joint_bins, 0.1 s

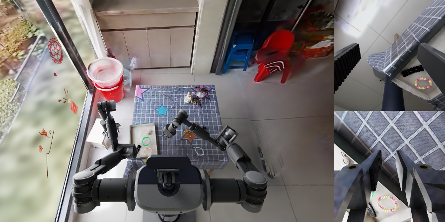R joints -38 93 34 -77 41 91 103, 476 32 68, 17 25 -95, -66 -69 -30, 21. L joints -129 -106 88 -103 22 145 -32, 446 413 159, -9 -1 -100, 66 -75 -5, 74. Camera -157 -2 1401, 55 1 -84, 0 -100 -1

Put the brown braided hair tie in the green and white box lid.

127 122 137 129 127 136 127 78 128 128 128 128 128 128 128 250
